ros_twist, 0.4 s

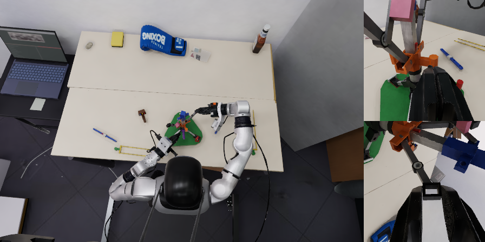R 342 -52 217, 5 89 -46, -27 45 85, 18. L 246 32 148, 75 -66 -10, -66 -75 0, 0. Camera -13 14 1079, 33 1 -94, 6 -100 1

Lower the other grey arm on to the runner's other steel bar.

right_twist: {linear: {x: 0.007, y: -0.012, z: -0.007}, angular: {x: 0.12, y: 0.08, z: -0.02}}
right_gripper: {position: 0.000}
left_twist: {linear: {x: 0.000, y: 0.000, z: 0.000}, angular: {x: 0.00, y: 0.00, z: 0.00}}
left_gripper: {position: 0.000}
